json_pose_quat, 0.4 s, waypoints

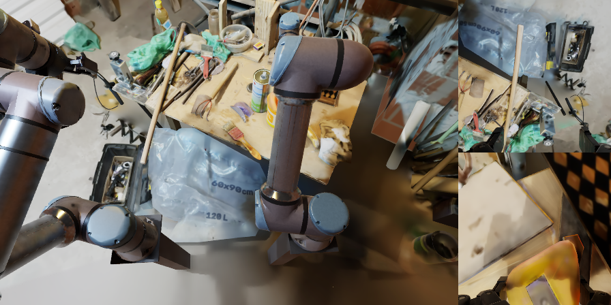R 724 -330 21, 9 -14 -99, -82 -58 0, 80. L 372 371 426, 47 1 -88, 0 100 1, 88. Camera -177 -30 962, 47 -1 -89, -5 -100 -2
{"right": {"position": [0.724, -0.330, 0.021], "rotation": [0.039, 0.885, -0.458, 0.074], "gripper": 0.080}, "left": {"position": [0.372, 0.371, 0.426], "rotation": [0.240, -0.002, 0.971, 0.004], "gripper": 0.088}}

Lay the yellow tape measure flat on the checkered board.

{"right": {"position": [0.723, -0.334, 0.057], "rotation": [0.039, 0.883, -0.462, 0.074], "gripper": 0.039}}
